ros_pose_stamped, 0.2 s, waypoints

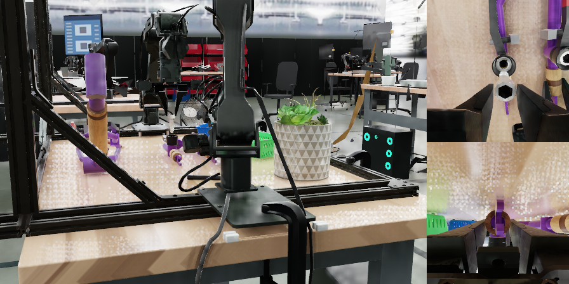R 76 -42 22, -6 85 -52, -100 -7 0, 26. L -18 19 133, 0 0 -100, 99 -16 0, 20. Camera -283 -1223 269, 30 94 -17, 95 -30 0
right_pose: {position: {x: 0.0757, y: -0.0423, z: 0.0223}, orientation: {x: -0.637, y: 0.594, z: 0.357, w: 0.336}}
right_gripper: {position: 0.0259}
left_pose: {position: {x: -0.0176, y: 0.0186, z: 0.1327}, orientation: {x: -0.762, y: -0.648, z: 0.000, w: 0.001}}
left_gripper: {position: 0.0197}

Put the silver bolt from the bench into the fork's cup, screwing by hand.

right_pose: {position: {x: 0.0757, y: -0.0425, z: 0.0223}, orientation: {x: -0.638, y: 0.594, z: 0.358, w: 0.336}}
right_gripper: {position: 0.0000}
left_pose: {position: {x: -0.0169, y: 0.0198, z: 0.1285}, orientation: {x: -0.762, y: -0.648, z: -0.009, w: 0.006}}
left_gripper: {position: 0.0000}
